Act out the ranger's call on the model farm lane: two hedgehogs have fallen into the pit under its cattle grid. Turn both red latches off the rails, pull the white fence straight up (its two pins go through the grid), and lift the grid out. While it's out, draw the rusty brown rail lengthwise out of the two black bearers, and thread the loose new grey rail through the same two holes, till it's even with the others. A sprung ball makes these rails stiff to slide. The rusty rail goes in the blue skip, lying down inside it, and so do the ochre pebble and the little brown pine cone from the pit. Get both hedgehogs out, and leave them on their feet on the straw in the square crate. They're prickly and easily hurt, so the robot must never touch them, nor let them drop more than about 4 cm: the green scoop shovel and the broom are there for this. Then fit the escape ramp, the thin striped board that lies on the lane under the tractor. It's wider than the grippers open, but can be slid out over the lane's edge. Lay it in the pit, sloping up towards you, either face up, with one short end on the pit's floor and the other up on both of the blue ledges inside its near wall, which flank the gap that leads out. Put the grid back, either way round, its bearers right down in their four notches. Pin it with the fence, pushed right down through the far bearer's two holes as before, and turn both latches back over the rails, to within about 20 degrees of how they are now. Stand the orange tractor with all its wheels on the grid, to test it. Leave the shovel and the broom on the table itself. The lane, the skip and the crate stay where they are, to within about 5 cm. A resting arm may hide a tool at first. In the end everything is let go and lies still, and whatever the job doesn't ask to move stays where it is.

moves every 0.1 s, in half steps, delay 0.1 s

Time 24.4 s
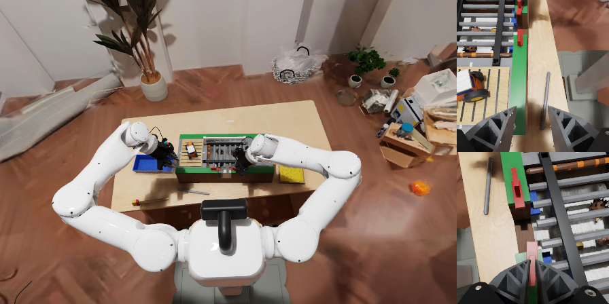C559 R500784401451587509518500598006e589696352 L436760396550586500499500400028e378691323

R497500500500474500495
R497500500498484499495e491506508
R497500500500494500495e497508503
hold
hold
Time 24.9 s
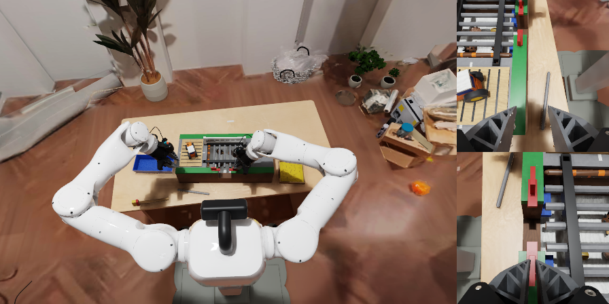C559 R500784401450587501501500600006e586696354 L436760396550586500499500400028e378691323

hold
hold
R497500500500500500525
R497500500500500500525
R500500500500500500517
hold
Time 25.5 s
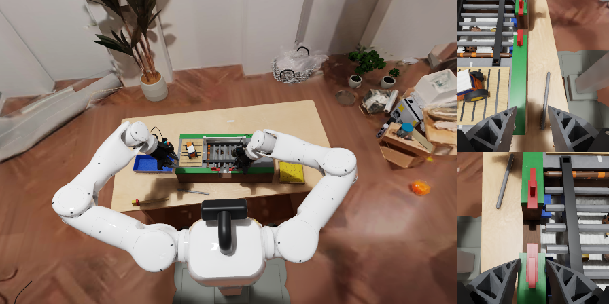C559 R499784401450587501501500600028e586696354 L436760396550586500499500400028e378691323

hold
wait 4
R503496500
R506490500
R509478508
R510468516
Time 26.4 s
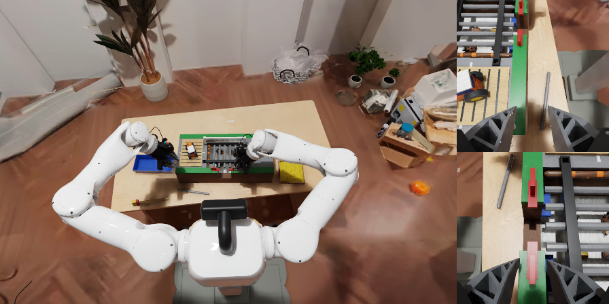C559 R500783401450586500501501600029e586695354 L436760396550586500499500400028e378691323

R508460543
R503454561502500501500
R494458571
R490466573503500503500
R488470569e466510524
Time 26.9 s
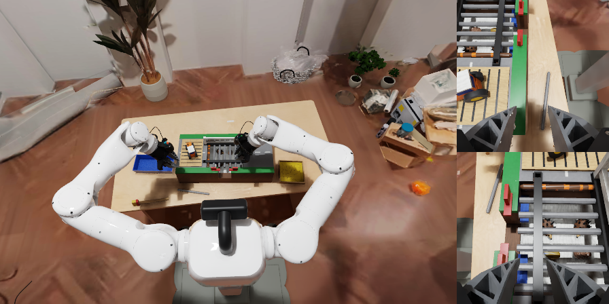C559 R501773413449586500501501600029e582692356 L436760396550586500499500400028e378691323

R488476566500502503500e462516526
R483478567
R484478562502500504500
R489486541
R491492532
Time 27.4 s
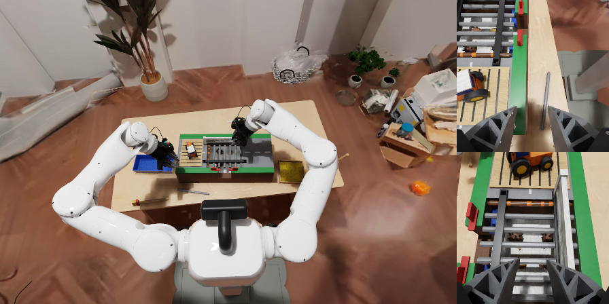C559 R497768428447585500501500600029e571694363 L436760396550586500499500400028e378691323

R487492531
R485492530
R489494525
R492494519
R493496515
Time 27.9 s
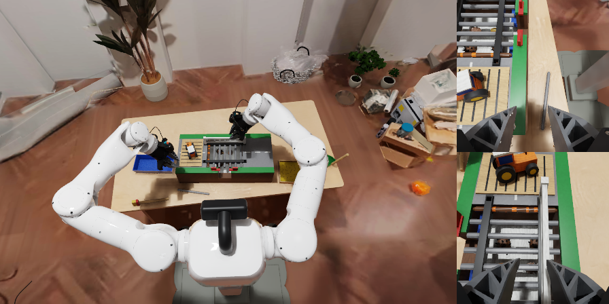C559 R495766435447585500501500600029e564695366 L436760396550586500499500400028e378691323

R492498512
R492498512500500503500
R491498513
R491498513
R492498509
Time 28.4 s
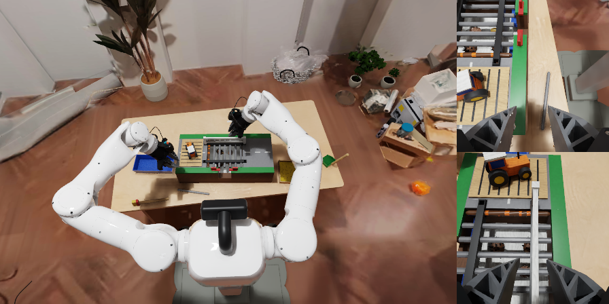C559 R493766438446584501501500600029e560697367 L436760396550586500499500400028e378691323

R497498503
hold
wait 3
R492508501
R486518501
R482530500
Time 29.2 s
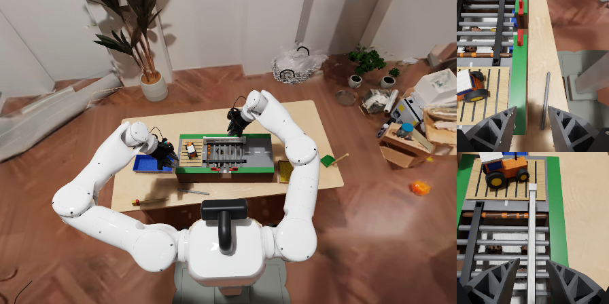C559 R492766439446584501501500600029e558698368 L436760396550586500499500400028e378691323

R483530501
R486526501
R492514501
R493512502
R493512502
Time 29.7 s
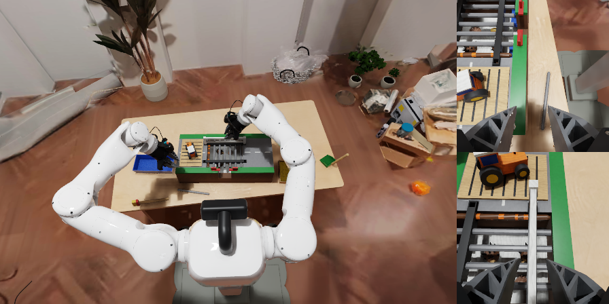C559 R489772439446584501501500600029e555701369 L436760396550586500499500400028e378691323

R492514501
R492514501
R492512501
R494510500
R494510500
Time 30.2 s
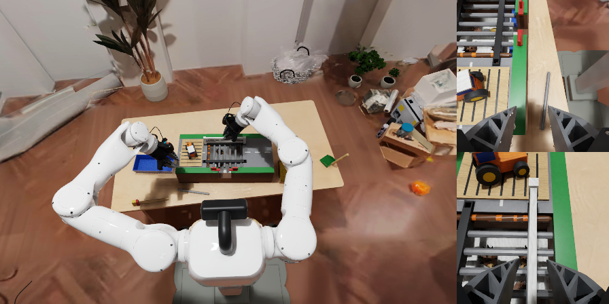C559 R487775439446584501501500600029e553703369 L436760396550586500499500400028e378691323

R497506500
hold
hold
hold
R500500503500500500470
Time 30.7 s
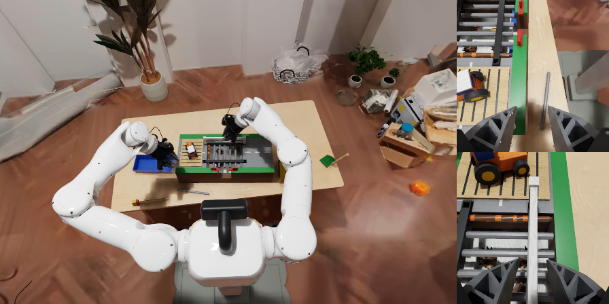C559 R486776439446584501501500600029e552703369 L436760396550586500499500400028e378691323

R499500502500500500470
R500502500500500500485
R500502500500500500493
R500502500500500500493
R500502500500500500493
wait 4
R501498498
R500494500
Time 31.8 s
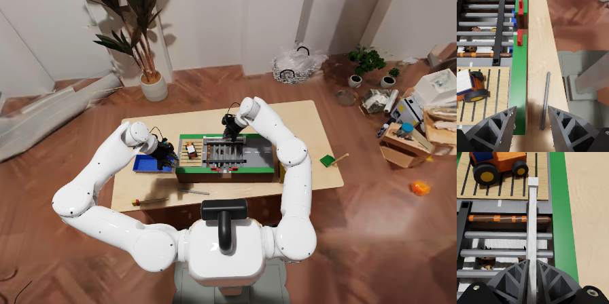C559 R486776439446584501501500600008e552703369 L436760396550586500499500400028e378691323

R500484500
R500474500
R499460502
R499452502
R504446501
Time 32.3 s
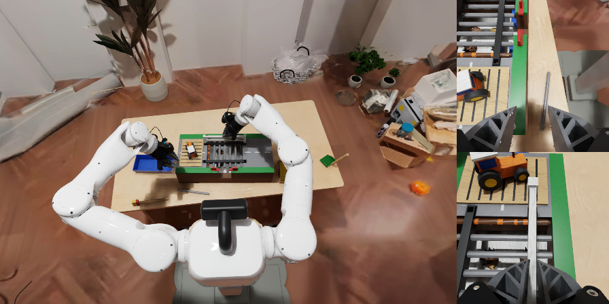C559 R486771439446584501501500600008e553701369 L436760396550586500499500400028e378691323

R510444498
R530452489500496500493
R547462479500492500493
R562480477500490500493
R566490472500488500493
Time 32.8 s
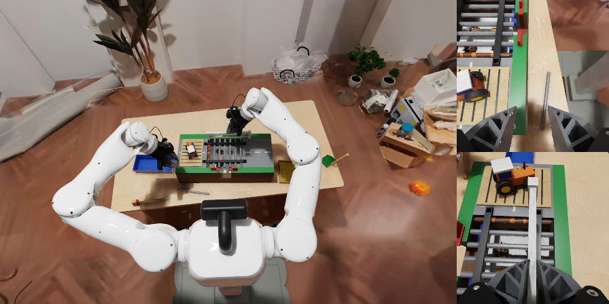C559 R493761436445584498497500600008e560695366 L436760396550586500499500400028e378691323

R565496474501490498493e557500480
R563496475501492498493e555502479
R559494471500490503493
R564496471500490500493
R540496484
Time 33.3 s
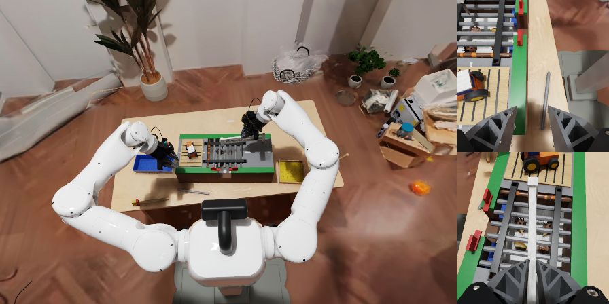C559 R510760429446584493488500599008e574694361 L436760396550586500499500400028e378691323

R535500477500494500493
R548502462500488500493
R559504461500490500493
R549508455500490500493
R545512447500490500493
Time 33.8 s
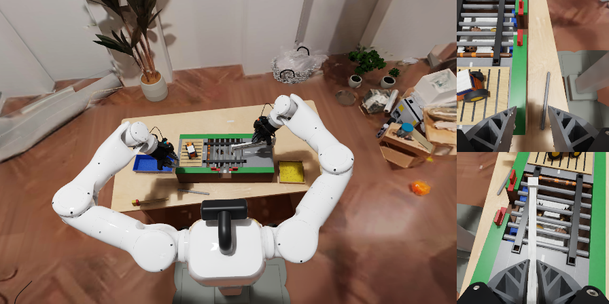C559 R522762421447584489480500598008e584693355 L436760396550586500499500400028e378691323

R544514445500490500493
R540516444500490500493
R537520442500490500493
R533520449500490500493
R527526460500492500493
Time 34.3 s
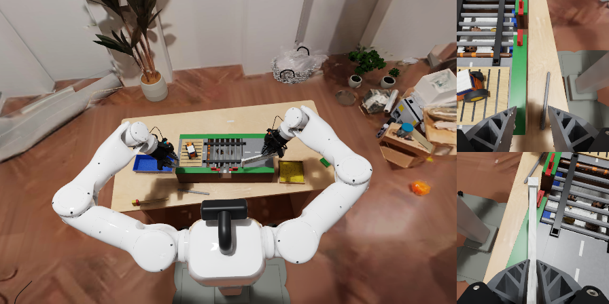C559 R532767406448584484471500596008e594695346 L436760396550586500499500400028e378691323

R520532467
R516532475500496500493
R510528485
R504526493
R501524496
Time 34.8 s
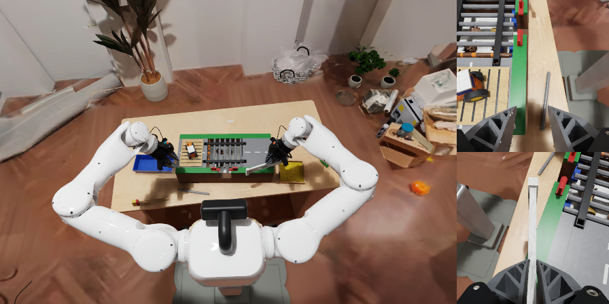C559 R536774400448584482467499594008e598697342 L436760396550586500499500400028e378691323

R503518497
R501512498
R503510500
R502512501
R502514501
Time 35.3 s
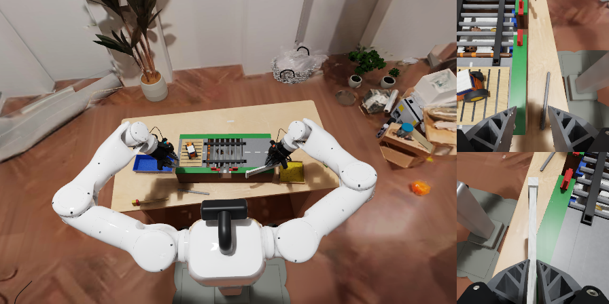C559 R536778399448584482467500594008e598698342 L436760396550586500499500400028e378691323

R502510501
R504506501
R503504503e496490505
R502504501e496490505
R503502503
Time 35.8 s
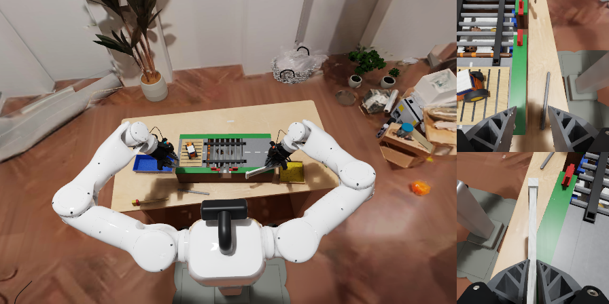C559 R536780399448583482467500594008e598698343 L436760396550586500499500400028e378691323

hold
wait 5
R503502500500500497540
R503502500500500497540
R502500501500500500540
R500498503500500500535
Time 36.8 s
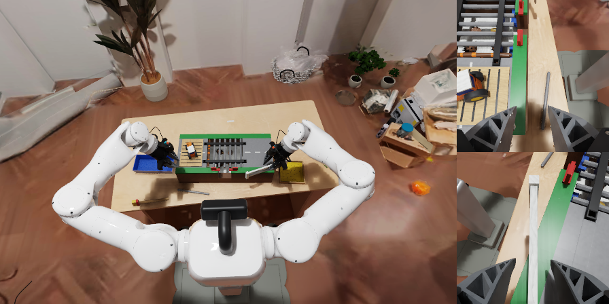C559 R537781399449584482467500594044e597698343 L436760396550586500499500400028e378691323

R502498501500500500522
R500500500500500500509
hold
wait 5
R504494501
R507488501
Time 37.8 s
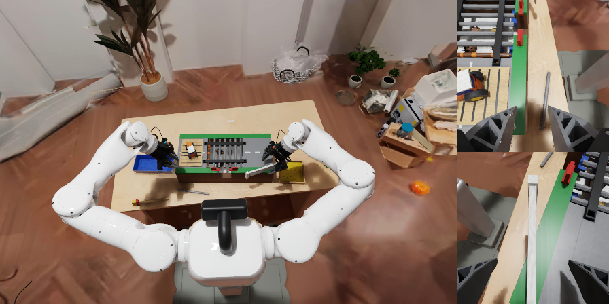C559 R537780400449584482467500594072e597697343 L436760396550586500499500400028e378691323

R508478506500504500500
R508472509500506500500
R500472513502514501500
R491474516502522501500
R476482513502528501500
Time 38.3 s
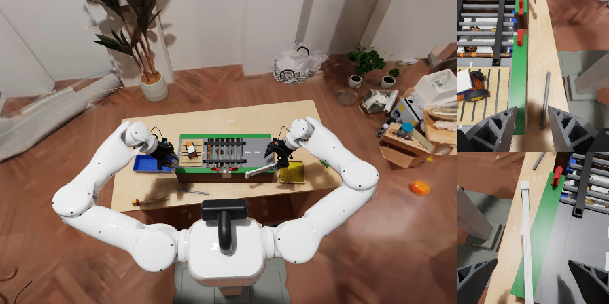C559 R538775402447584486475500597072e599696341 L436760396550586500499500400028e378691323

R464488514502534501500
R458492509502534501500
R458492509502534501500
R458492509502534501500
R460492510502534501500
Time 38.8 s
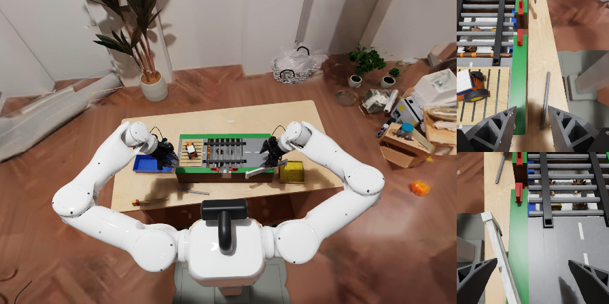C559 R529773406446584505508499600072e601696337 L436760396550586500499500400028e378691323

R459492507500534503500
R459494507500534503500
R459494507502534501500e502522501
R458494509502532501500e498524506
R457494508500532503500
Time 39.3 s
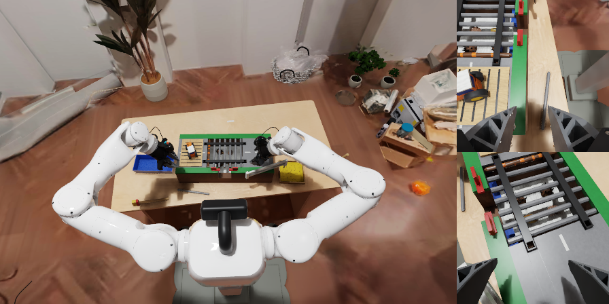C559 R520771410450583525542498591072e602699337 L436760396550586500499500400028e378691323

R457494508500534503500
R457498508502534501500
R457500508500534500500
R455504506499532502500
R457504508502532501500
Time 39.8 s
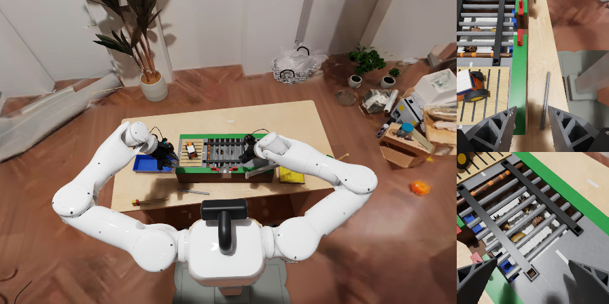C559 R510771413461582541570498571072e598703343 L436760396550586500499500400028e378691323

R457506508502534501500
R455504506500534503500
R457504508500534503500
R458504509500534500500
R458506512500534500500
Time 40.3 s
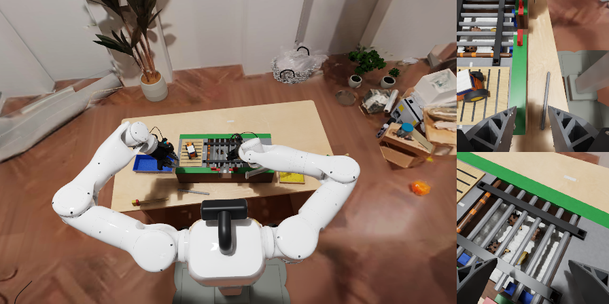C559 R501772416476582552590499543072e588705353 L436760396550586500499500400028e378691323

R458504512502534501500
R474504506500518503500
R475502505499516502500
R478502510500524500500
R469502505502520501500
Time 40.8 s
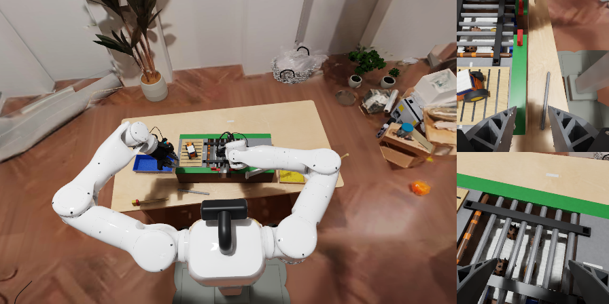C559 R494773419489581557598499520072e576707361 L436760396550586500499500400028e378691323

R485502503502512501500
R487502502499508502500
R488502505499512502500
R484502507502514501500
R483502504500512500500
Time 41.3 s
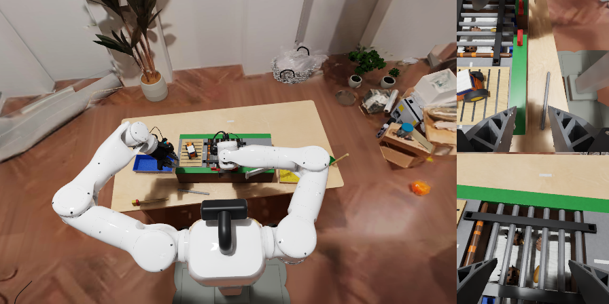C559 R490774420496581559600500507072e568708365 L436760396550586500499500400028e378691323

R486502504500510500500e470480511
R488500505502512501500e472474511
R495498506501506498500
hold
hold
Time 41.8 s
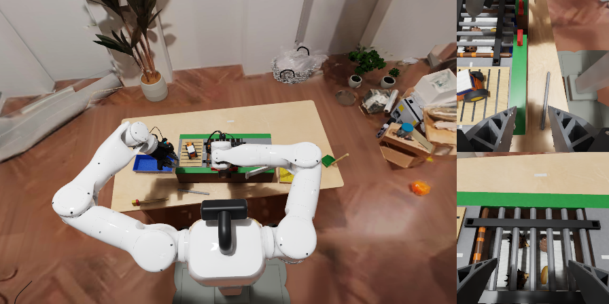C559 R487774421501581559600500499072e562706367 L436760396550586500499500400028e378691323

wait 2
R500508506
R499518510
R501536517
R502544520
R504534514e490502502
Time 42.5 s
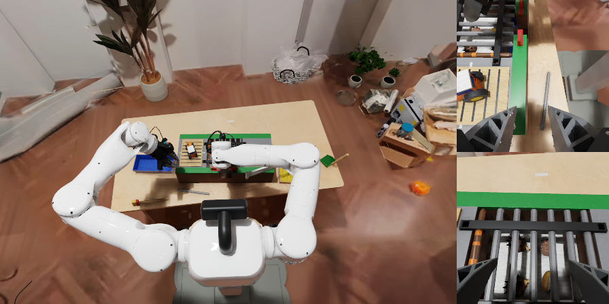C559 R487779424501581559600500499072e561707367 L436760396550586500499500400028e378691323

R502528510e492498503
R501524511
R502524510
R500522506
R500516506
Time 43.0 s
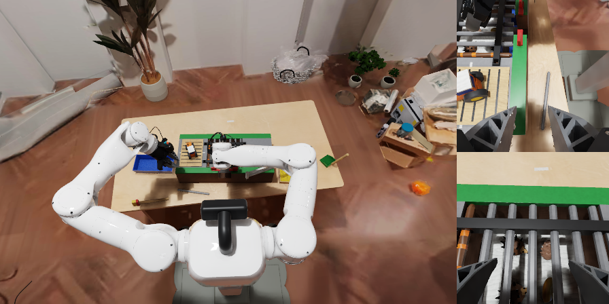C559 R487785427501581559600499499072e559709368 L436760396550586500499500400028e378691323

R500514503
R502516501
R500518500
R500512500
R498508499
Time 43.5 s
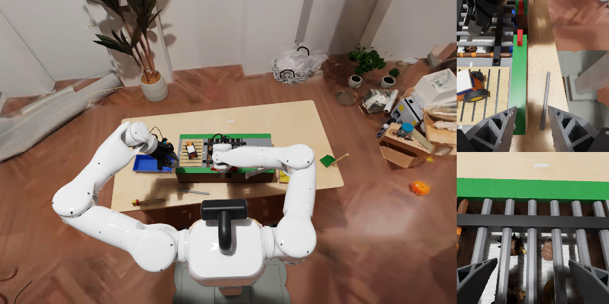C559 R487789427501581559600499499072e558711368 L436760396550586500499500400028e378691323

R500508500
R498506499
hold
hold
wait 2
R500502500500500500474
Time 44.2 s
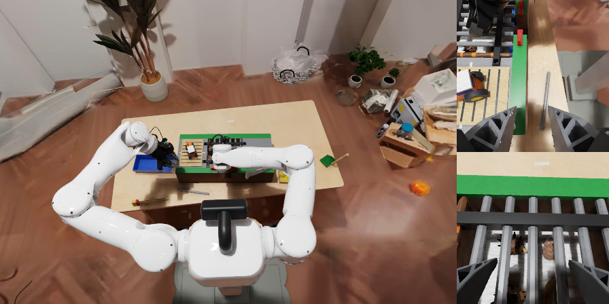C559 R487790427501581559600499499072e558711368 L436760396550586500499500400028e378691323

R500500500500500500474
R500500500499500502484
R500500500499500502484
R500500500500500500484
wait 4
R500498500 L500500500500500500494
R500496500 L500500500500500500494
R500490500
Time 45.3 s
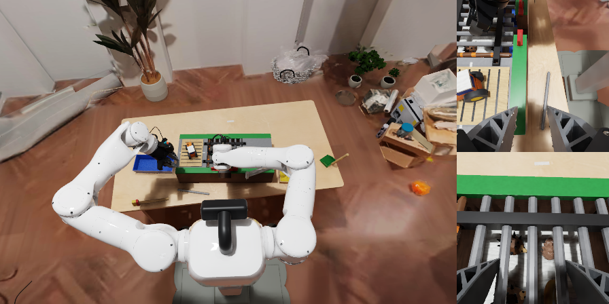C559 R487790427501581558600500499064e558711368 L436760396550586500499500400025e378691323

R500484500
R499472502
R497464503
R499456504
R500452503
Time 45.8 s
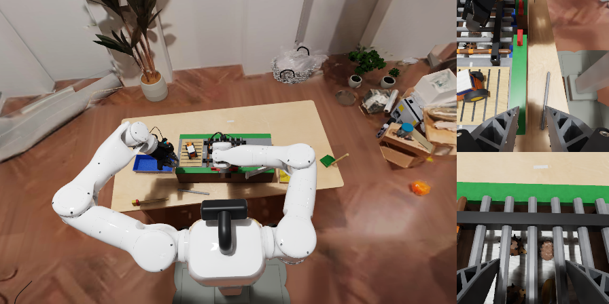C559 R488785427501582558600499499064e559709367 L436760396550586500499500400023e378691323

R502452501502492501490
R501458498502484501490
R505468497502476501490
R507476495502470501490
R512484495502466501490
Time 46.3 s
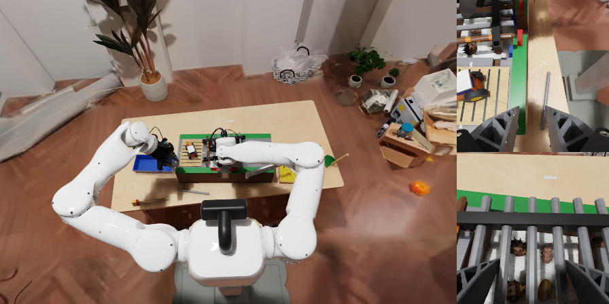C559 R488777426492581557599500513064e565704366 L436760396550586500499500400023e378691323

R514488493502464501490
R514490493501466498490
R514490493501466498490
R512488492502464501490e544502477 Le502488501
R515488495502464501490e542504475 Le503488500
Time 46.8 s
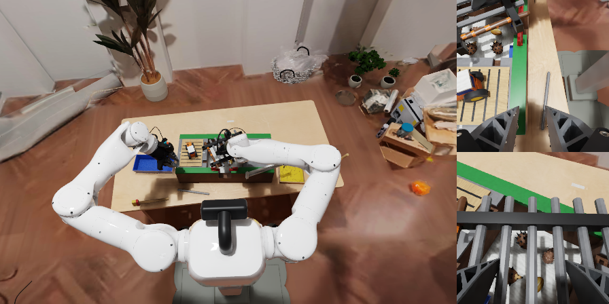C559 R490775424473581552589500546064e577701361 L436760396551586500499500400023e378691323

R512490492500466500490 L507500501500500503500
R514488493500466500490 L517502501502500504500
R514488496502466501490 L527504499503500505500
R517490499503466500490 L533502499505500507500
R517490496501466498490 L543502499506500508500
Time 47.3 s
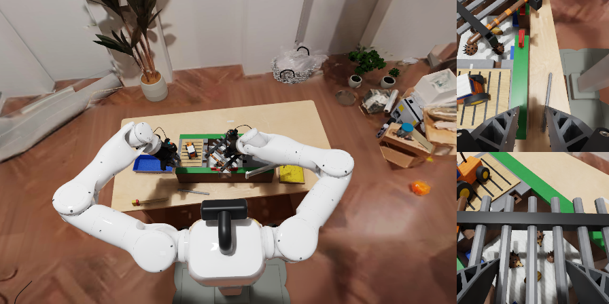C559 R493773421457581539568500573064e585700355 L440760396548588502500501400023e379689324

R515488497500466500490 L551504499508500509500
R517488499502466501490 L561506497508502512500
R517490499503466500490 L568506497507502514500
R515490497501466498490 L571508497507502514500
R513488498501468498490 L564510496508502512500e526494538
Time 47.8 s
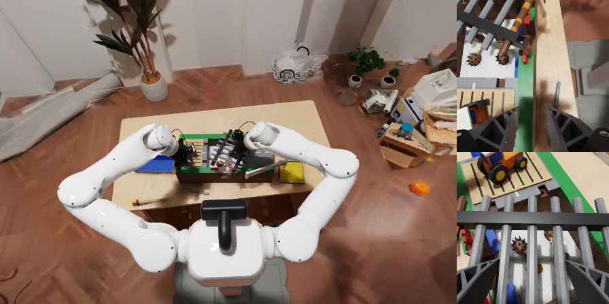C559 R496772418446581522539501592064e587697353 L454762397538592509501509400023e382686329

R509490502503482500490 L542508494503502508500e516502524
R509492502502482501490e499502502 L534506495503502505500
R508492497500476500490e496502505 L533506499505500507500
R507492501502480501490 L534506495503500508500
R500492503502490501490 L520504496
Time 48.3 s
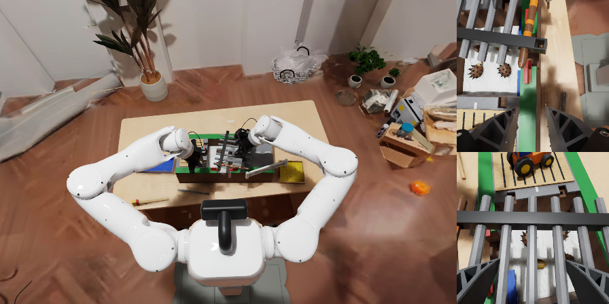C559 R498770416442581510518500598064e586695354 L464763397531594514501514401023e387685336

R505494504500492500490 L515504497
R504494498500486500490 L514504499502500504500
R504494501503488500490 L514504499
R504494501503490500490 L515504497502502504500
R504494501500490500490 L513504498
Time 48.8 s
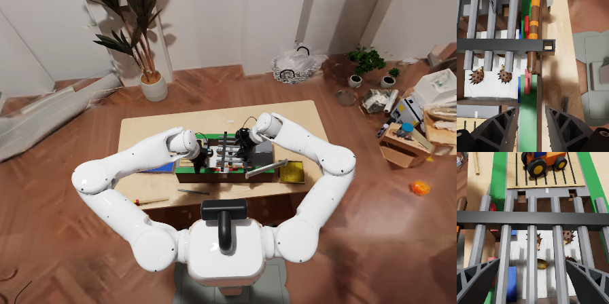C559 R499770416442581504507500600064e584695355 L469763397528595515500516401023e390685340

R503494503500492500490 L514504496500500503500
R502494504502494501490 L513504498502500504500e516478509
R500494503 L508504497e513478506
R500496503
L496502499
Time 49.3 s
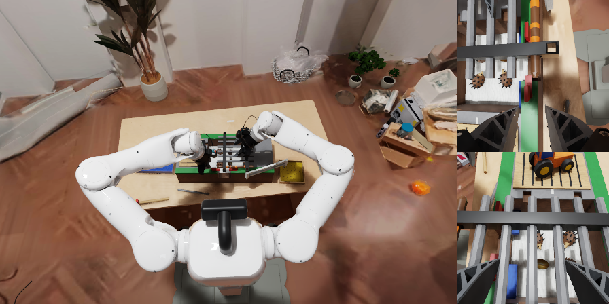C559 R500769416441581500501500600064e583694356 L472764397526595517499518402023e393682342

L496502499
L497504497
L498502499
hold
hold
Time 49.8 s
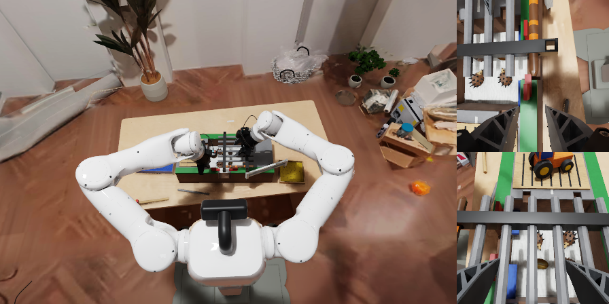C559 R500769416441581501501500600064e583694356 L471764397526595517499517402023e393682342

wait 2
L507502501
L513504500
L526508501
L534510503499498502500
L524508502
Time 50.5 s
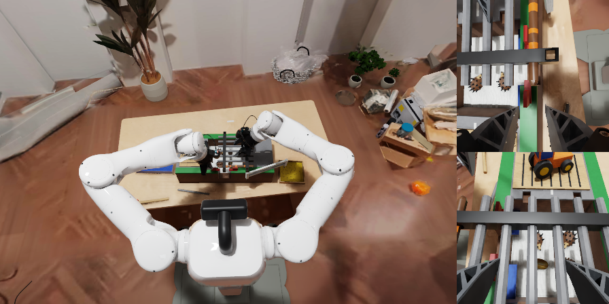C559 R500769416441581501501500600064e583694356 L475765397525595516499517401023e395682344

L520508501e521486513
L521508503e522484511
L519508503
L514508502
L507506501
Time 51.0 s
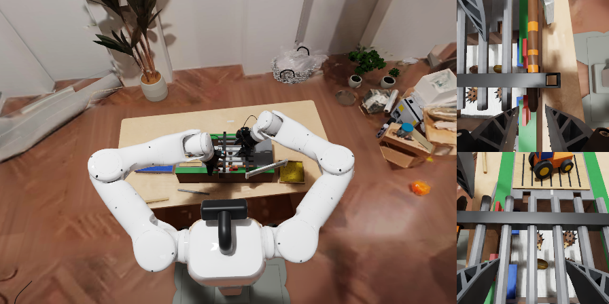C559 R500769416441581501501500600064e583694356 L481767397525595516499517401023e401680348

L509504502e513486503
L512506502e517482504
L509506502
L506504502
L503504503
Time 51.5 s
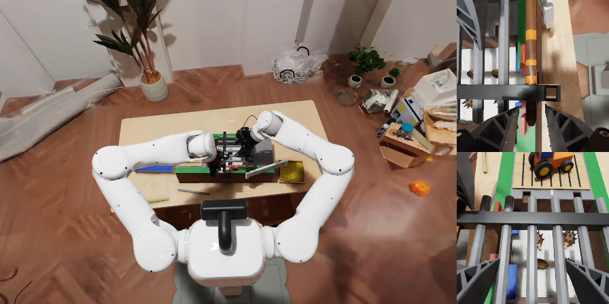C559 R500769416441581501501500600064e583694356 L483769397525595516499517401023e404679349

L504506501
L503504500e510488501
Le508486499
L497498503
hold
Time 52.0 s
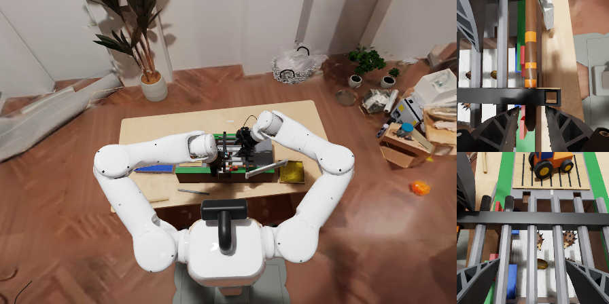C559 R500769416441581501501500600064e583694356 L484770397525595516500517401023e405677350

hold
L499500502500498500478
L499500502500498500478
L500500500500500500490
L502500501500500500491
